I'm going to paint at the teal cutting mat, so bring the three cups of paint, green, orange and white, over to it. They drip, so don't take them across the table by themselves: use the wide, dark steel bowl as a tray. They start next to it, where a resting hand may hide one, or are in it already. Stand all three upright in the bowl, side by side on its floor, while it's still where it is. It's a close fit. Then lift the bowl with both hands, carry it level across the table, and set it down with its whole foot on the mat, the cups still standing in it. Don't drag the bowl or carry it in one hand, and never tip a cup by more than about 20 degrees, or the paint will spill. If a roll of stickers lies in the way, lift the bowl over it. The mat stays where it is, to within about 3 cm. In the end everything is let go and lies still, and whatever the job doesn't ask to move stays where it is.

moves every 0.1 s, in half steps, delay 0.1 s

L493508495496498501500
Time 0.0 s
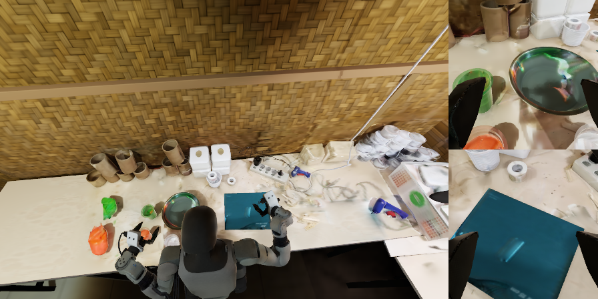C551 R538726347457560567587506549082e552720285 L406727317526527593596497473082e428735255

L486516488492496503500
L480524483488494502500
L480522485487494504500e497476467
L480522485485492504500e493470463
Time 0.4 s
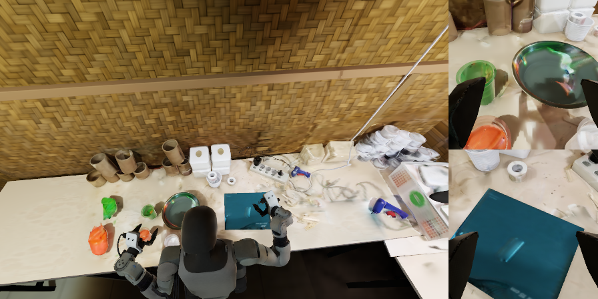C551 R538726347457560567587506549082e552720285 L403730315524531592597496476082e428734254

L480520485483492504500
L480520487483492506500
L480520487483492506500
L476522484481490505500
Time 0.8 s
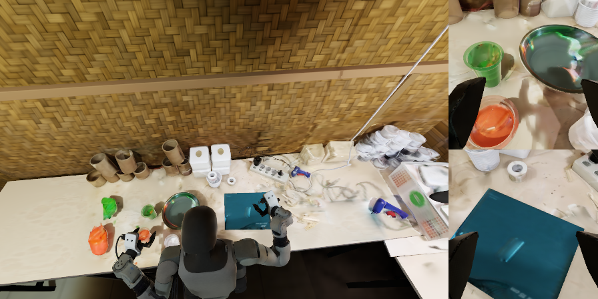C551 R538726347457560567587506549082e552720285 L401734313520540589598495480082e427730249

L476522482479490505500e491476480
L476522482479488507500e489474480
L480520485483490504500
L483516490485492504500
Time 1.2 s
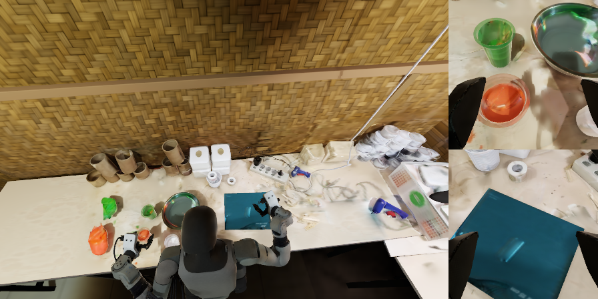C551 R538726347457560567587506549082e552720285 L397738310513551585599496487082e426727246

L482514487485494504500
L482516485485492506500
L482514485487492504500
L484514488487494504500
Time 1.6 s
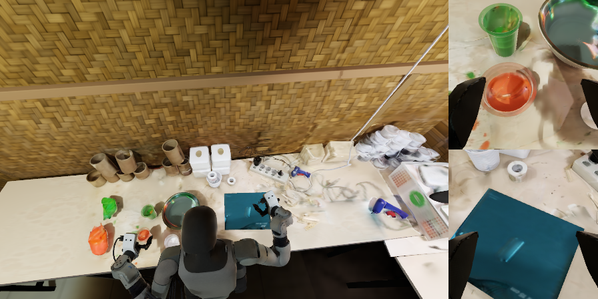C551 R538726347457560567587506549082e552720285 L395741308509558581600496491082e424725245

L483512490489496505500
L484510488489494505500
L487506490491496505500
L487506490493496505500
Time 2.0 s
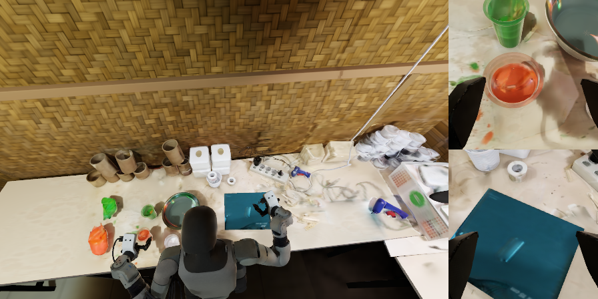C551 R538726347457560567587506549082e552720285 L393743307507562578600496494082e424724245

L487506492493498505500
L487506490493496505500
L487506490493496505500
L487506490493496505500
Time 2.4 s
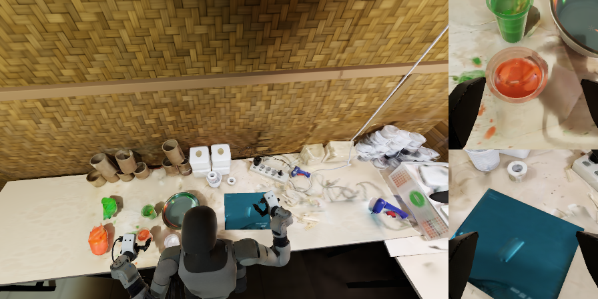C551 R538726347457560567587506549082e552720285 L392744307506563577600497494082e424724245

L487508490493496503500
L485508490493496503500
L485506490493498505500
L485506490493498505500
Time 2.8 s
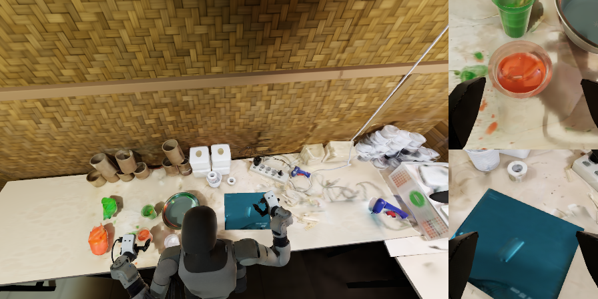C551 R538726347457560567587506549082e552720285 L391745306505565576600497496082e423724245

L485506490493498505500
L487506492493496505500
L489502492495498505500
L491500495
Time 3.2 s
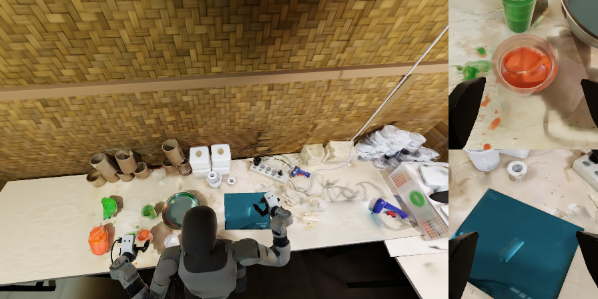C551 R538726347457560567587506549082e552720285 L390746305504567574600497497082e423723244

L493498495
L493498495
L493498495
L494498497
L494498497
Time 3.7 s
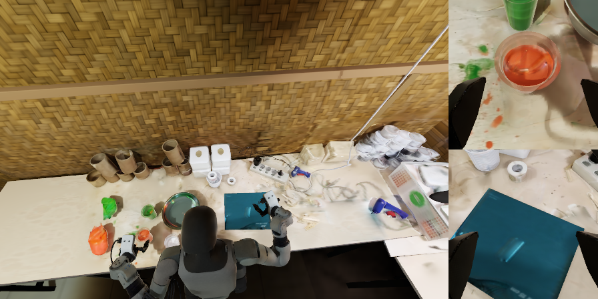C551 R538726347457560567587506549082e552720285 L390747304503568574600498497082e423723244

L496498497
hold
hold
hold
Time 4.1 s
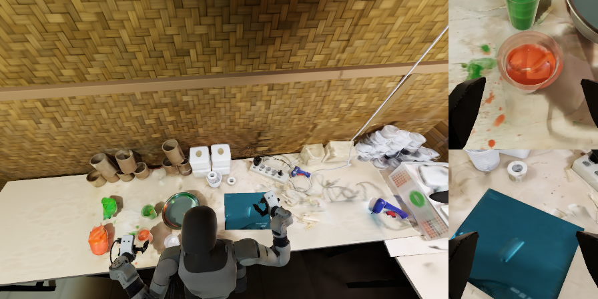C551 R538726347457560567587506549082e552720285 L389746304502568573600499498082e423723244

hold
L499512504
L499522508500498500500
L501532510
L502532514500496498500
L501530520
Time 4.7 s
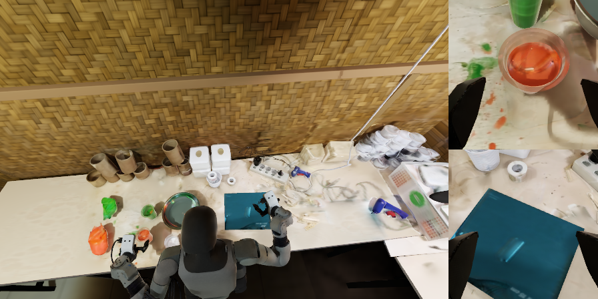C551 R538726347457560567587506549082e552720285 L388750305501568573600500499082e423725245

L503524521
L505520523
L506516529
L505514533
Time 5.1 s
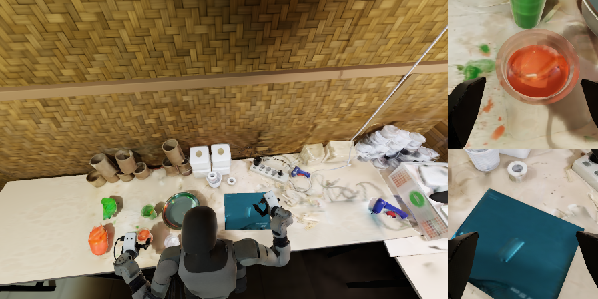C551 R538726347457560567587506549082e552720285 L388753309500568573600500500082e423726247

L505514533
L505514533
L504510525
L504508515498500498469
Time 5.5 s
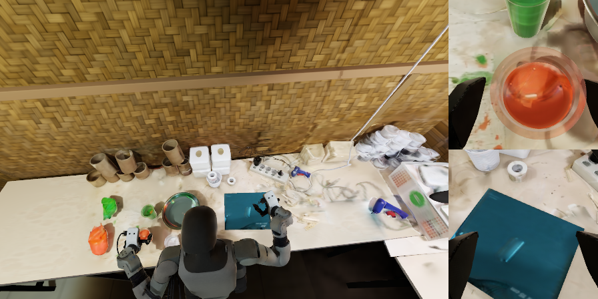C551 R538726347457560567587506549082e552720285 L388755315500568573600500500082e421728251

L505504507498500498469
L505504505500500498479
L505504505500502498479
L505502505500502498479
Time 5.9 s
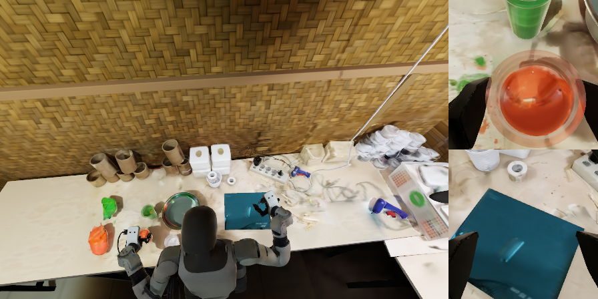C551 R538726347457560567587506549082e552720285 L388755315500568573600500500072e420728252

L515482510
L524462518500504498490
L542432528502516498490
L553410538504526501490
L564420544502532498490
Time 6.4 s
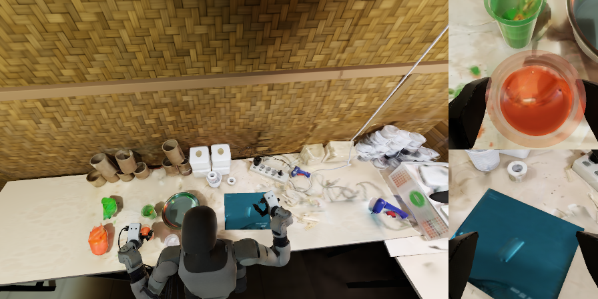C551 R538726347457560567587506549082e552720285 L393746319505569572600500493072e416726254

L571438543502534498490
L558466533500526498490
L545486523500520498490
L536498519500516498490
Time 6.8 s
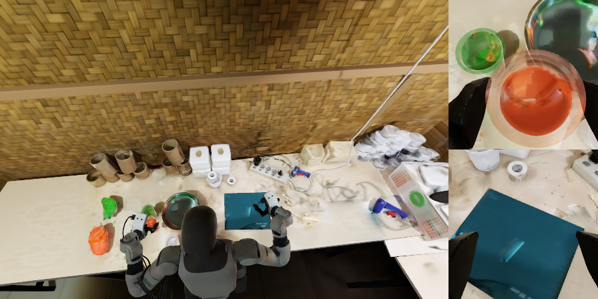C551 R538726347457560567587506549082e552720285 L402738325516569571598500478072e409723259

L533498521500516498490
L533494523502518500490
L526496516500514500490
L524498516500514500490
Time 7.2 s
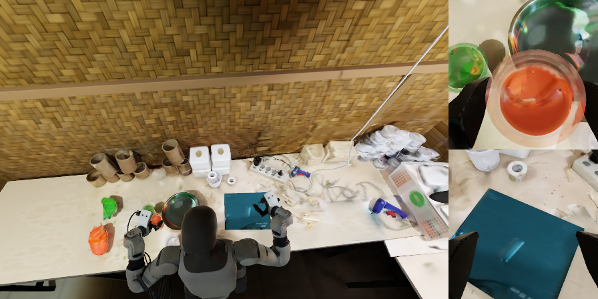C551 R538726347457560567587506549082e552720285 L408738328523569569595499469072e408723263

L528498518500514500490e489488508
L531498521502516498490e486488510
L535498521502518498490
L533498521502516498490
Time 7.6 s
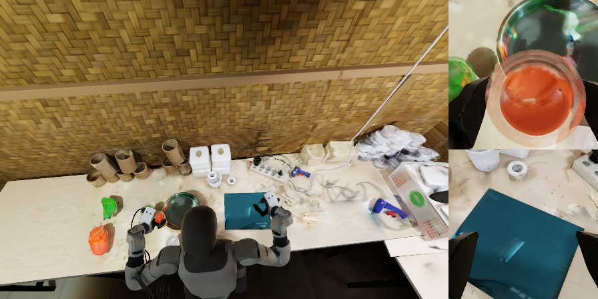C551 R538726347457560567587506549082e552720285 L412738331528569566593499462072e406722265

L533496523502518498490
L522496515502512498490
L522498513500512498490
L526496518502514500490
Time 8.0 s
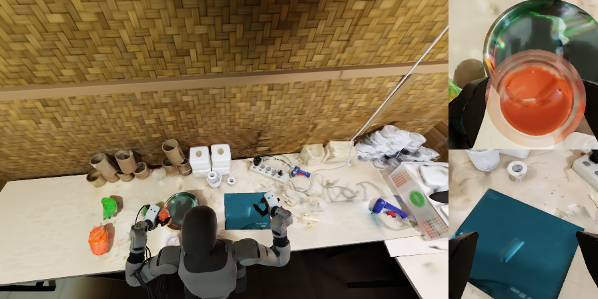C551 R538726347457560567587506549082e552720285 L416738333534569564589499455072e405721268

L531496521502516500490e487486518
L531498521502516500490e487484518
L533496521502516498490
L535496521503516496490
